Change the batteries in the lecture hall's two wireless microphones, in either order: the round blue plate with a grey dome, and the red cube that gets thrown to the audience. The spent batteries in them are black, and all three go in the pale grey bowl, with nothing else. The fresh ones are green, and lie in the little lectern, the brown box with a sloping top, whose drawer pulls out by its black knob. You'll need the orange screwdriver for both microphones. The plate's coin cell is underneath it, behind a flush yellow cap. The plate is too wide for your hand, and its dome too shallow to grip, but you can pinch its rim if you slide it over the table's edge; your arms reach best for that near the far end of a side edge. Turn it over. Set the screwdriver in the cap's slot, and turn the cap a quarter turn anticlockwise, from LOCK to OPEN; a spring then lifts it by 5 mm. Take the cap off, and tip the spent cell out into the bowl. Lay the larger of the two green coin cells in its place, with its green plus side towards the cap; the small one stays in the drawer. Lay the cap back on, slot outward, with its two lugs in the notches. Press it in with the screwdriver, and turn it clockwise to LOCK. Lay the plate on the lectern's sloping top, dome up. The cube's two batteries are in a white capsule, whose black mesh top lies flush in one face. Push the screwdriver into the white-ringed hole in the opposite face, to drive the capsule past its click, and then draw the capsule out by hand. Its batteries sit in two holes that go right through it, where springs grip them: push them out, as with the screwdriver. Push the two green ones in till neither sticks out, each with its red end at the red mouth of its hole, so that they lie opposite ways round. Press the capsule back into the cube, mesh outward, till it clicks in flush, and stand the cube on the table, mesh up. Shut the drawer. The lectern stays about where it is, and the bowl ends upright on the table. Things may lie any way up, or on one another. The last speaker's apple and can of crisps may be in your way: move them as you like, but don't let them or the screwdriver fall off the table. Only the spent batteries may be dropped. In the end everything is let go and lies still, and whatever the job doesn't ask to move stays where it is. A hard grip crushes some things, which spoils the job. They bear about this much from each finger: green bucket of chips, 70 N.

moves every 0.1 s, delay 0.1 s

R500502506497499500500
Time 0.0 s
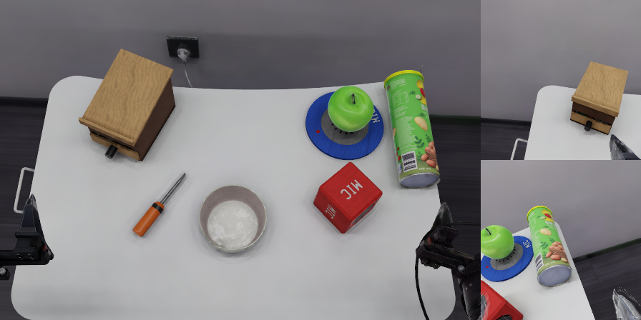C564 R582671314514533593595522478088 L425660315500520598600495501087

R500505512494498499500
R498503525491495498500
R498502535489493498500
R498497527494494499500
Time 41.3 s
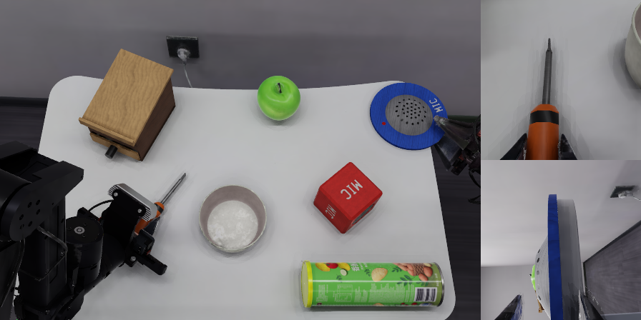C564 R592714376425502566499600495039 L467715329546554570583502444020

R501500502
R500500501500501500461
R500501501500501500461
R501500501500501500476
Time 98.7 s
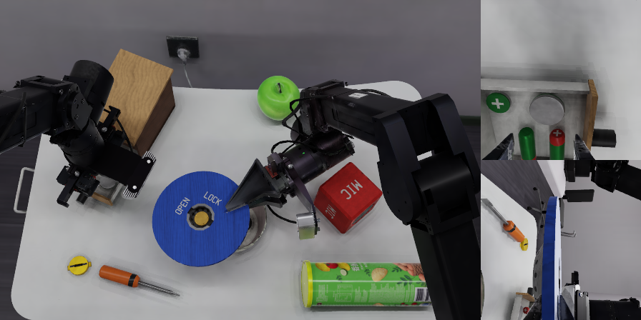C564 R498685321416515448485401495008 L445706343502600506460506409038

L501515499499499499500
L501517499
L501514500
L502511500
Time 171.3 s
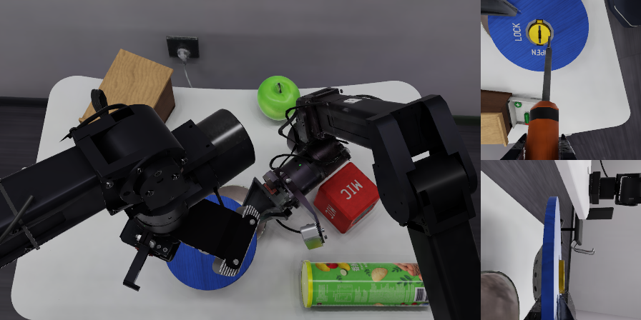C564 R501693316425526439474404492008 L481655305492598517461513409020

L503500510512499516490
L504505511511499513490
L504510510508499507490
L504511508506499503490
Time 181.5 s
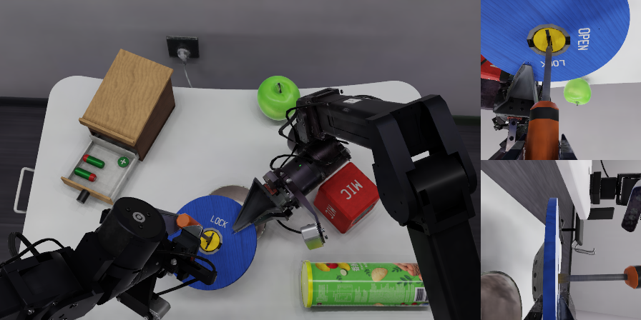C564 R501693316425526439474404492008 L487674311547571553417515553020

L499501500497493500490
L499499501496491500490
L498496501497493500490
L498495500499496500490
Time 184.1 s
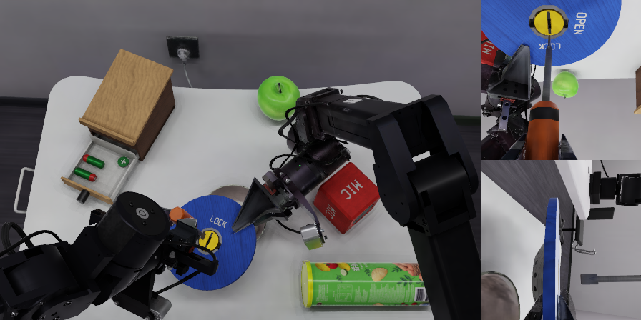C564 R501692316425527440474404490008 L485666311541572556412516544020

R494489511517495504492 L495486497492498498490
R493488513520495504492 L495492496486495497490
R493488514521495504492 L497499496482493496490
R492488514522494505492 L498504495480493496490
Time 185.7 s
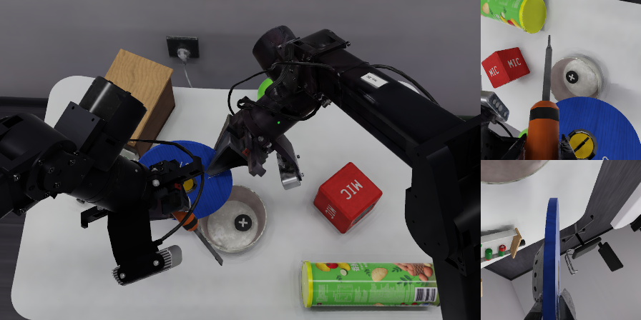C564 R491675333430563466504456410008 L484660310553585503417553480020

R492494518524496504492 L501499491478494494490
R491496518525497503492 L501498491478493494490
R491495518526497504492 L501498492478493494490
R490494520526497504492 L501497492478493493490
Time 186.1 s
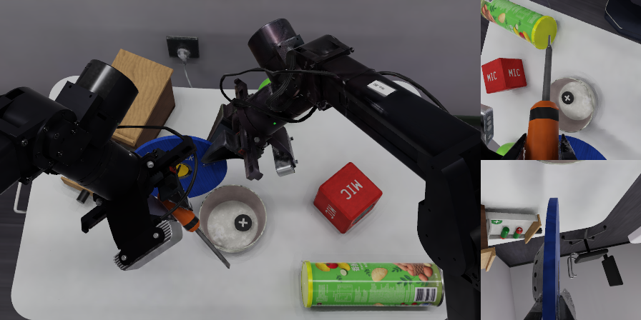C564 R488674337430568480509481402008 L484660310560580489424551460020

R490493522527497504492 L501497491477493493490
R490493522527497504492 L502496491477493493490
R490492521527497504492 L502496492477493493490
R490491522527497504492 L502495492477493493490
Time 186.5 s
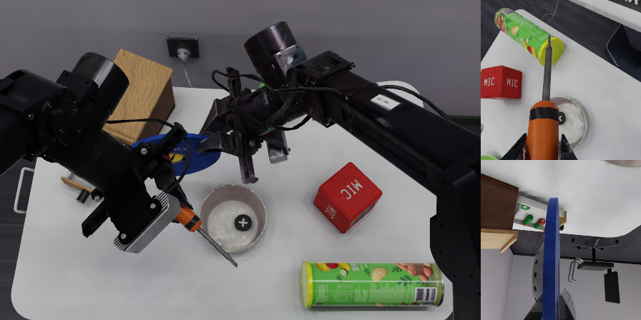C564 R486674341428570496513508401008 L485660309567570477433545441020

R490490523528497504492 L502495492477493493490
R490489523528497504492 L502494492477493492490
R490488523528497504492 L502493493477492492490
R489488523529497505492 L502493493477492493490
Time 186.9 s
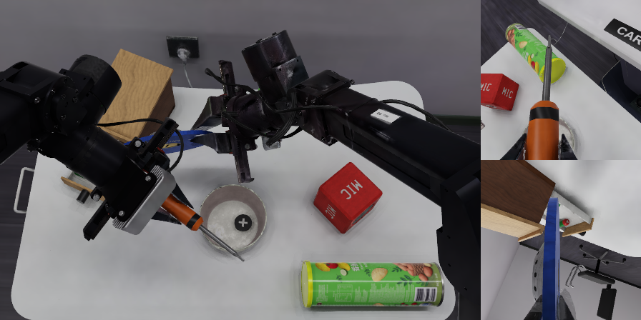C564 R484674346426567511517535408008 L485660309575558468443534425020

R489487523529498505492 L502493493477492493490
R489489524529499505492 L502494493477493493490
R489490525529500505492 L502493494477492492490
R488493526530500505492 L502494494481494493490
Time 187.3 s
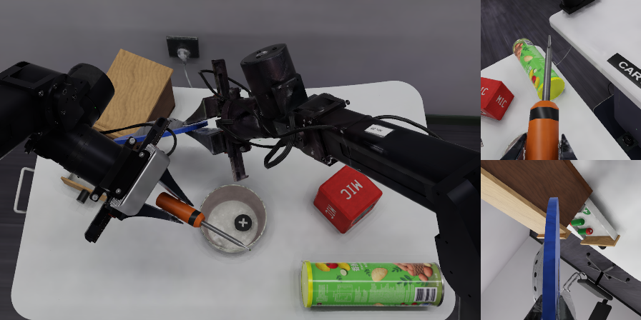C564 R481674350424559526518559421008 L486659309582544464452519414020

R488497526530501504492 L502494495485495495490
R489499525529501504492 L501494495490497497490
R490499526529502504492 L501495495493498498490
R492500526528503503492 L500496495495499498490
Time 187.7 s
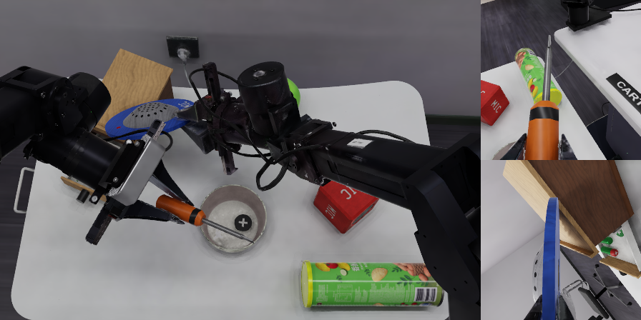C564 R477676356420545540516580442008 L486658309586537464457510410020

R493500525528504503492 L500495496495499498490
R493500525529504503492 L501495496496500498490
R494499524529504504492 L501495496496500498490
R495498524528504504492 L500497497497500498490
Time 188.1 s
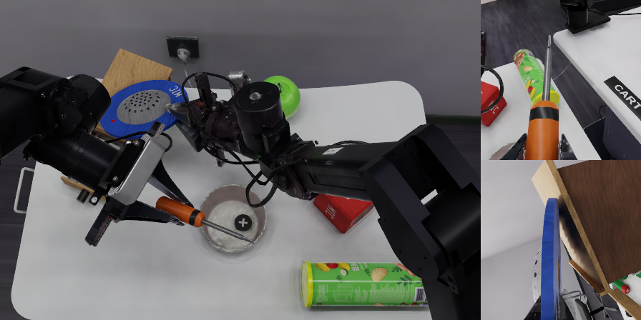C564 R473681361419530550514593467008 L486658308586536463458508410020

R496495523526504504492 L500498498
R498492518520504503492
R499490515518504503493
R499490515517504504493
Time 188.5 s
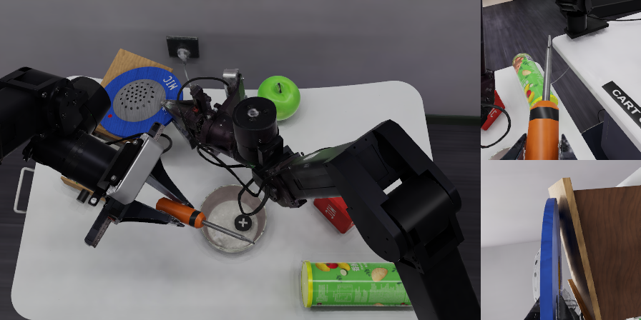C564 R471684366418517555512598488008 L486657307586534462458507410020

R498489514517504504493
R499489513517503504493
R500487511514503504493
R500487510514503504493
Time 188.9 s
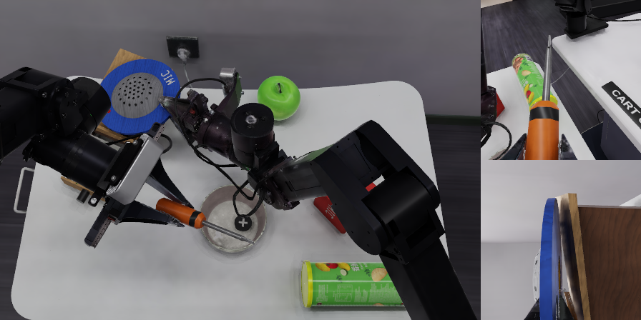C564 R470687369419509557511599500008 L486657307586533462458507410020

R500487511515503504493
R501486509513503504493
R503485507510503504493
R503483507508503504493
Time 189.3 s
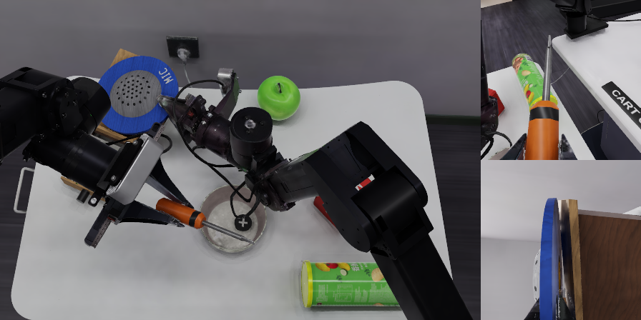C564 R469687370418505558510599507008 L486657307586533462458507410020

R503484506508503504493
R503485506507503503493
R503485506507503503493
R502487505506502503493
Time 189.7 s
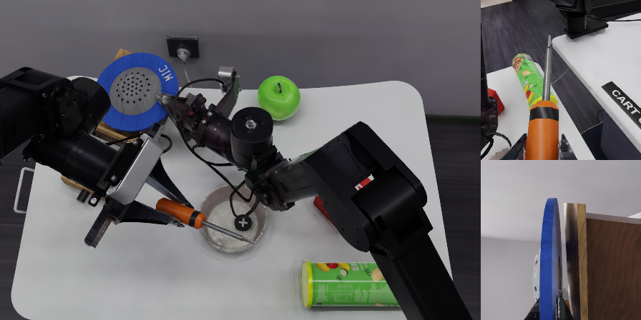C564 R469686370419502559509599509008 L486657307586533462458507410020

R501492503504501502493
R501497501
hold
hold
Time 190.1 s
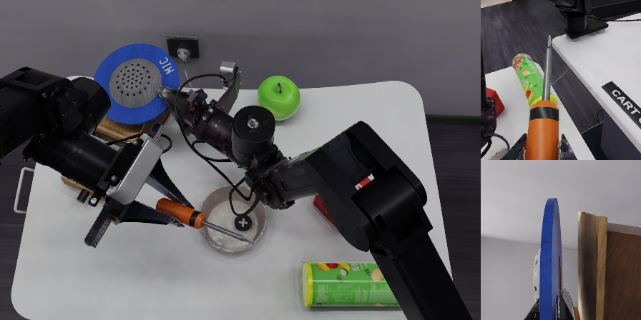C564 R469683372420498559507599513008 L486657307586533462458507410020

R500503500
R498506501
R498510502
R498510502500501500493
R498509501
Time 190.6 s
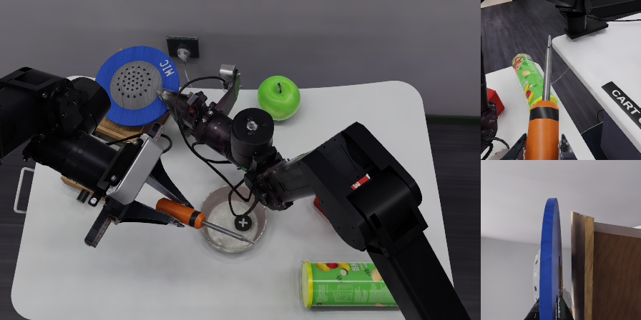C564 R469686372420498560507599513008 L486657307586533462458507410020

R498504501
R498503500
R498504500
R498506500
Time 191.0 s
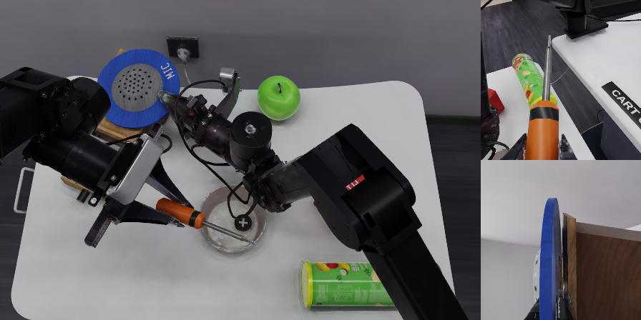C564 R469689373420498561507599513008 L486657307586533462458507410020

R499506500
R499507500
R499508500
R500508500
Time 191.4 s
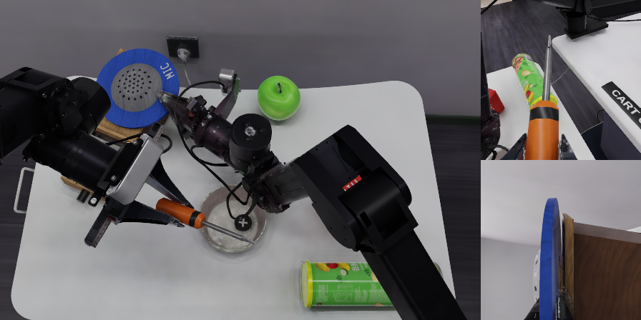C564 R469689373420496560506599515008 L486657307586533462458507410020

R500508499
R500508499
R500507499
R500507499
R500508499
R500507499
R500507500
R500507499
R500506499
R500506500
R500506500
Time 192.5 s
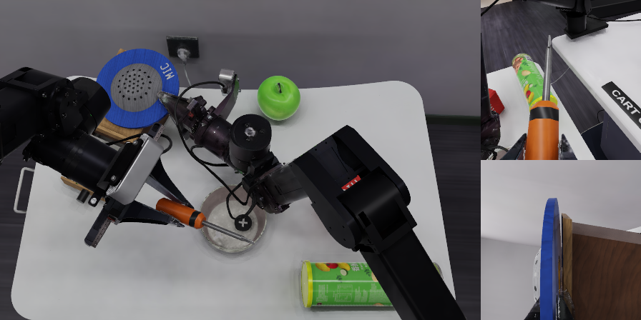C564 R469689373420496560506599515007 L486657307586533462458507410020

R500505499
R500504499
R500503499
R500503499
R500503499
R500503499
R500503499
R500503499
R500502499
R499502499
R499502500
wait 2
R499502500499500500525
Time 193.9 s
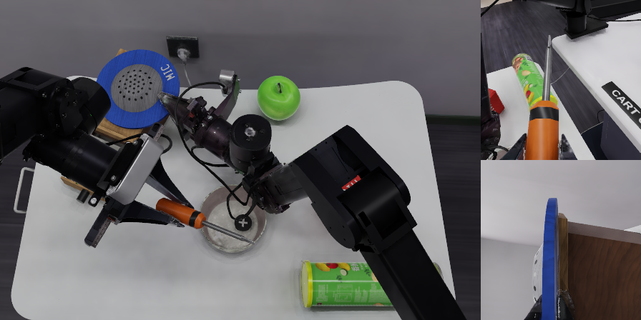C564 R469690373420496560507599515008 L486657307586533462458507410020

R499502500499500500525
R500497500501500501517
R500490500503500503500
R499489500503500503500
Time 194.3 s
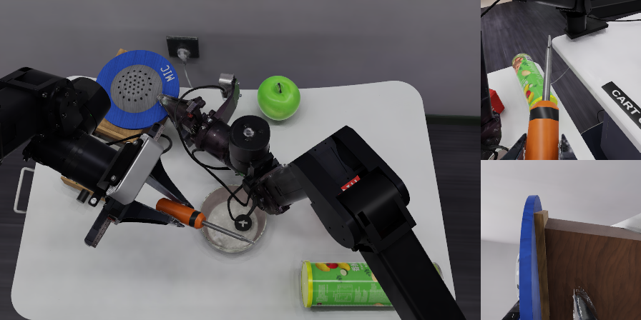C564 R469693373420501560509599511031 L486657307586533462458507410020

R500489501503500503500
R501490502503500503500
R509492497502501502500
R516495491
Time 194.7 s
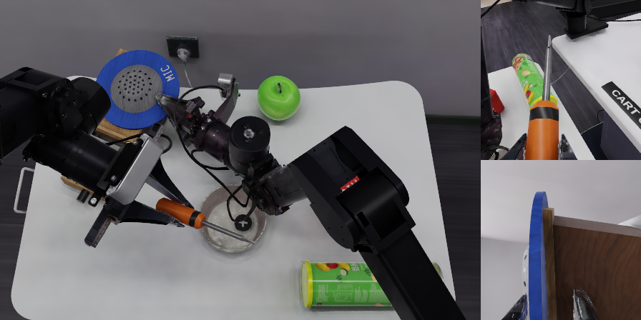C564 R469692372420499560508599512031 L486657307586533462458507410020

R525492486503500498500
R529484484506500496500
R525484488506500495500
R525481491508499492512
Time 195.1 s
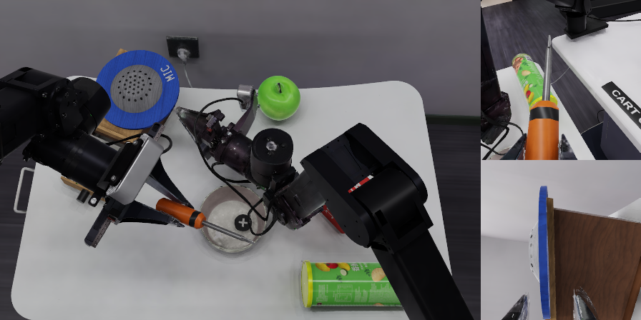C564 R479691365420502560513598514031 L486657307586533462458507410020

R527478488510498487512
R521482492509498489507
R521484493508499488510
R525486488507498485509
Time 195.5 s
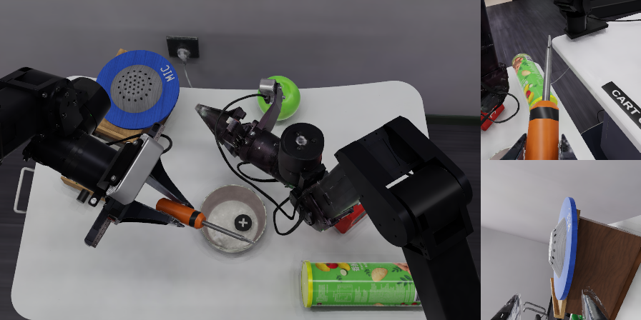C564 R487685362419506558523594523045 L486657307586533462458507410020

R521485491507499488505
R523487491508499487509
R528490487508498484508
R522490490507498488505
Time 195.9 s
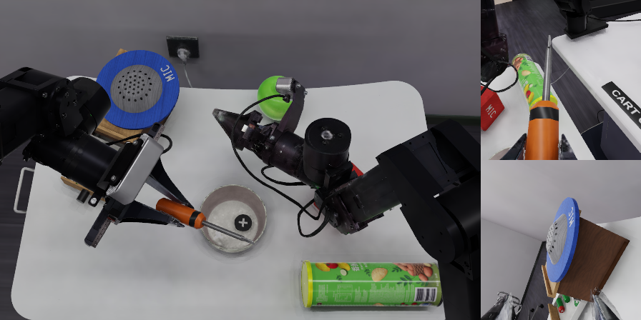C564 R496680357419514557538587532057 L486657307586533462458507410020

R523497488507498488509
R527505481507498486509
R524503484507498487505
R525503485508499487509
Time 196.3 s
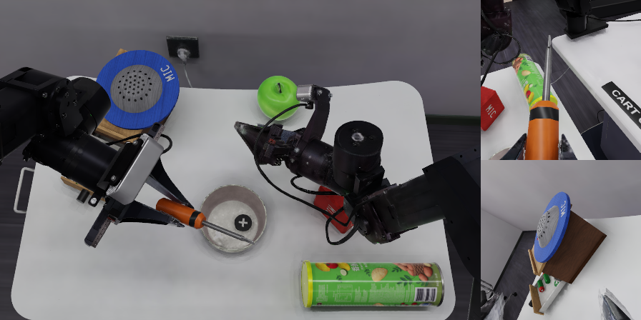C564 R508679352421522558551575541067 L486657307586533462458507410020

R528505481508498486509
R526505482507498487505
R526505482507498487509
R528506480508497486508
